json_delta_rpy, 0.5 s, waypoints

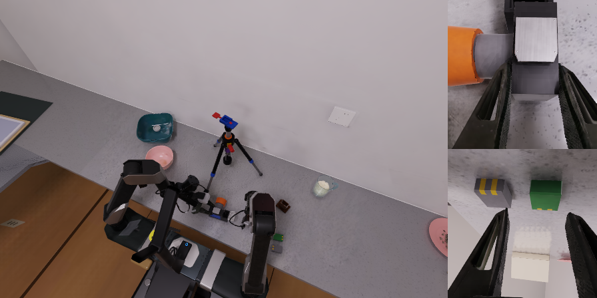R 228 -336 51, -1 -57 -82, 100 7 -7, 40. L 214 -46 56, 8 -82 -57, -100 -9 0, 32. Camera -161 -277 1152, 54 24 -81, 41 -91 0

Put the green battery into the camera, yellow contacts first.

{"right": {"position": {"x": 2.7, "y": -0.1, "z": -13.9}, "rotation": {"roll": -3.2, "pitch": -3.6, "yaw": 5.7}}, "left": {"position": {"x": 0.2, "y": -0.1, "z": 0.3}, "rotation": {"roll": -0.1, "pitch": -0.1, "yaw": -0.1}, "grip": 0.00}}
